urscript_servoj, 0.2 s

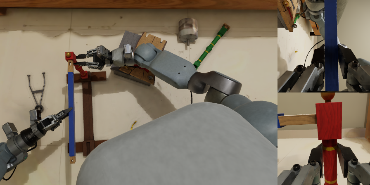R joints -38 75 -16 52 30 28 -45, 512 116 259, 33 94 0, 94 -33 0, 22. L joints 33 -26 58 -71 -107 28 77, 318 192 301, 19 -98 2, 0 2 100, 18. Camera 93 13 1203, 20 -9 -98, -41 -91 0
servoj([-0.6713, 1.3081, -0.2758, 0.9084, 0.5272, 0.4942, -0.7906]) # right
rq_move(200) # right
servoj([0.5821, -0.4478, 1.0067, -1.2354, -1.8592, 0.4920, 1.3424]) # left
rq_move(210) # left

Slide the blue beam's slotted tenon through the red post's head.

rq_move(255) # right
servoj([0.5743, -0.4566, 1.0042, -1.2273, -1.8614, 0.5008, 1.3381]) # left
rq_move(255) # left
